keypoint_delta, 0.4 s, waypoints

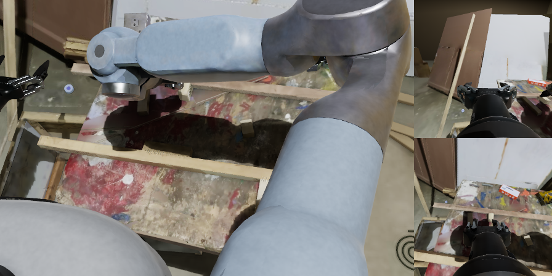R -180 784 552, 4 90 43, 100 0 -9, 53. L -467 696 585, 19 28 94, 98 2 -20, 103. Camera 850, -10 88 47, 99 12 0

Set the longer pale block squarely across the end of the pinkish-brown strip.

R463505476486500496495500507 L500501500501502498501501499
